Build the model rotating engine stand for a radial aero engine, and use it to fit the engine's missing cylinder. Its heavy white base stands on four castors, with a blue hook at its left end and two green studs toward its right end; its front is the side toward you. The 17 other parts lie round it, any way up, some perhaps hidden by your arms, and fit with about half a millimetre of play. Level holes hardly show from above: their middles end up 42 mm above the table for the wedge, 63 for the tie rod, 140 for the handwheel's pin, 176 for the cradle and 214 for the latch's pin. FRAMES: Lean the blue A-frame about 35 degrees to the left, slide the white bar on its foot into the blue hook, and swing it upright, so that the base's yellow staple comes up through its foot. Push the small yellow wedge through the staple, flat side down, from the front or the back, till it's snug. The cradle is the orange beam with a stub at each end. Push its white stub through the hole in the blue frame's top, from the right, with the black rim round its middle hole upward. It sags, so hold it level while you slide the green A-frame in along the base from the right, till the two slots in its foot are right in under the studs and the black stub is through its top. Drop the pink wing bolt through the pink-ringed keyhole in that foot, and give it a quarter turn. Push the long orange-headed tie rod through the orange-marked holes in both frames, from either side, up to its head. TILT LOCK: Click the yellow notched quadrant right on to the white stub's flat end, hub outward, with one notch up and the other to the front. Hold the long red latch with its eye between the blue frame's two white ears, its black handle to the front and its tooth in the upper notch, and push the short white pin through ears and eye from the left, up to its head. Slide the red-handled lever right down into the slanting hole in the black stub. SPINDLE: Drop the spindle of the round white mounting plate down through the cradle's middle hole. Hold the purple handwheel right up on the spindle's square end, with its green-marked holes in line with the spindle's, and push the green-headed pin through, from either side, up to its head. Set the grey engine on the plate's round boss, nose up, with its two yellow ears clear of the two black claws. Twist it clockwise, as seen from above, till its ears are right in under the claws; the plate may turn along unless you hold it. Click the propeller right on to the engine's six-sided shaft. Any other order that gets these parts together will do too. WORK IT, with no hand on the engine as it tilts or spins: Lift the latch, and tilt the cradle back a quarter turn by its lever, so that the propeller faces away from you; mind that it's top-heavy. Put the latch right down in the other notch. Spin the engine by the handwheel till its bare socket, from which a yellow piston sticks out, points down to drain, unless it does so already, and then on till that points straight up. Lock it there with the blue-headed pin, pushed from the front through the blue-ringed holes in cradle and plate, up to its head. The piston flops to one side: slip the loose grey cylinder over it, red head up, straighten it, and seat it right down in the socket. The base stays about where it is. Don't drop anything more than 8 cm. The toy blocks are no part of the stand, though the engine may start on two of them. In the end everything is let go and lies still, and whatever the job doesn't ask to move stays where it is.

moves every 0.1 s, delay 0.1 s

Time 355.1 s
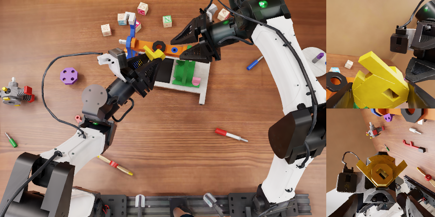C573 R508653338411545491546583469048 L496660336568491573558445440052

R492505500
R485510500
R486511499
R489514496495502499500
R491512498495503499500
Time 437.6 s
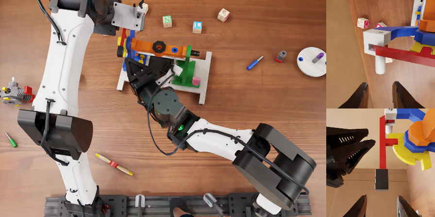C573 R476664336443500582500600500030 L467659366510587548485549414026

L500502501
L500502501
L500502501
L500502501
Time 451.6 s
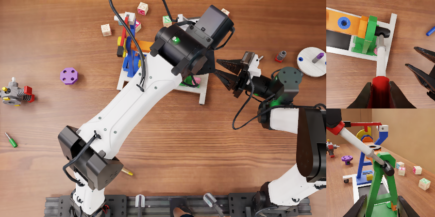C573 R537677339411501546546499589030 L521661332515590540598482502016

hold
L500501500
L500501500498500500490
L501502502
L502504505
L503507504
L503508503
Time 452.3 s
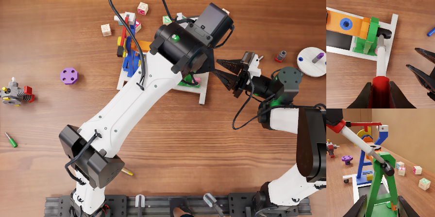C573 R537677339411501546546499589030 L520661333515591539598483503016

L503507503
L503507504500500500490
L502508504
L502510505
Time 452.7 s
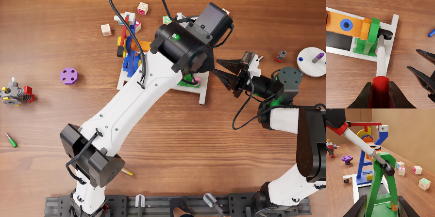C573 R537677339411501546546499589030 L520661333515590540598482503016

L501510504
L500511502
L500511501498501502490
L500511501498501502490
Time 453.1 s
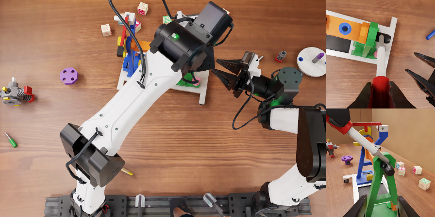C573 R537677339411501546546499589030 L521661334516590541598481503016

L501511501498501502490
L500510501498500502490
L500510499498500502490
L500509498497501502490
L499509498497501502490
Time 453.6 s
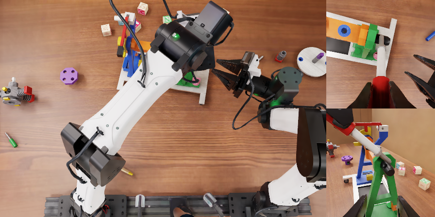C573 R537677339411501546546499589030 L521661335516590541598481503016

L499508498497501502490
L500508498
L501507499
L500506499
L500506498
L500506497
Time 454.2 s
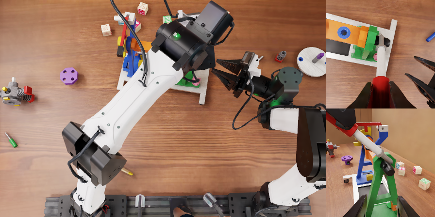C573 R537677339411501546546499589030 L521661336515590542598482503016

L500505497
L500505498
L500505498
L500505497
L500504496
L500502494
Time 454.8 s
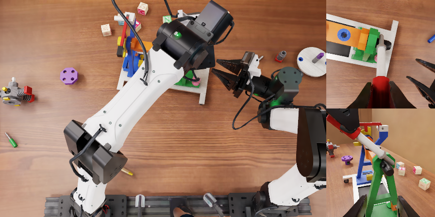C573 R537677339411501546546499589030 L521662337514590542598483503016

L500502494
L500497492499500500490
L500493490
L500488489500500500490
L498484490501500499490
L500485487
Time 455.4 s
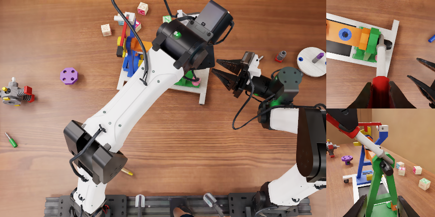C573 R537677339411501546546499589030 L520662336514590541599484504016

L502486485499501498490
L502487483498501498490
L502488481497501497490
L503489483497501497490
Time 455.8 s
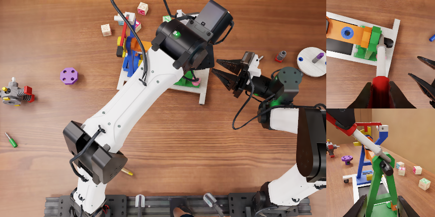C573 R537677339411501546546499589030 L520661335513590541599484503016

L503490483497501497490
L503491486498501497490
L503493490498500497490
L503495491498500497490
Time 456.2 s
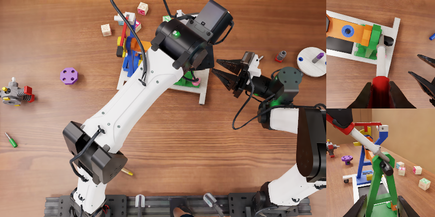C573 R537677339411501546546499589030 L520661335513591540599484504016

L504495492498500497490
L504497493498500497490
L504498494498500497490
L504498494498500497490
L504497494498500497490
L504498494498500497490
L504497494498500497490
L504498494498500497490
L504498494
L504498494
L503498495
L503498495
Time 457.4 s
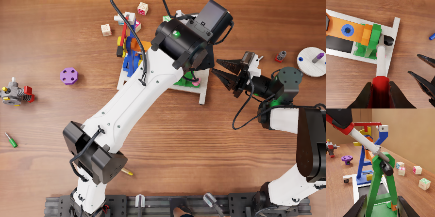C573 R537677339411501546546499589030 L520661335514591540599483504016

L503497495
L503498495
L503498495
L503498495
L503498495
L503497496
L503497496
L503497496
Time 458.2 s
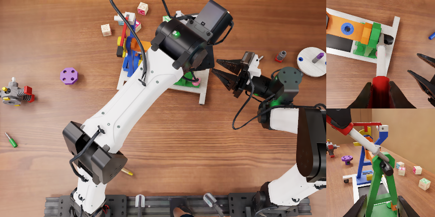C573 R537677339411501546546499589030 L520661334514591539598483505016

L503497497
L503497497
L503497497
L503497497
L502497498
L502497498
